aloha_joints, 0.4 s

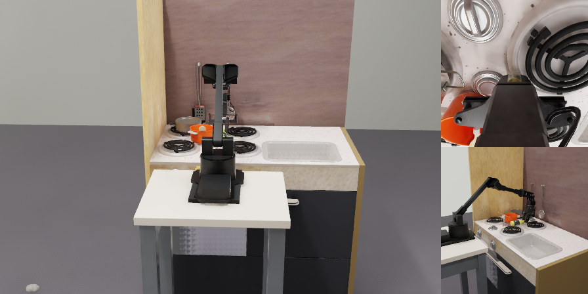R joints 2 49 -31 1 86 1, 420 12 24, -24 0 -97, 0 -100 0, 16. Camera -1419 -101 623, 94 6 -34, 7 -100 0
[0.026, 0.847, -0.543, 0.014, 1.500, 0.024, 0.29]

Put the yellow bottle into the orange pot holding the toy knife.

[0.012, 0.601, -0.333, 0.032, 1.315, -0.048, 0.00]
